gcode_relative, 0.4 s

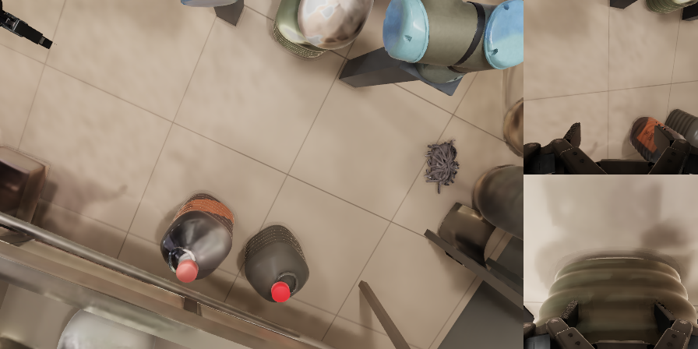R 232 -12 113, -62 5 -78, -4 -100 -4, 88. L -402 621 637, -18 -41 -89, 1 -91 42, 87. Camera -314 85 1531, -18 -14 -97, 43 -90 5

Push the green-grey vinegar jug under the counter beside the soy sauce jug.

T1 G91 G1 X-6.1 Y-0.4 Z1.9 A-0.3 B-0.2 C0.1 S87.6
T2 G91 G1 X0.0 Y0.0 Z0.0 A0.0 B0.0 C0.0 S87.1
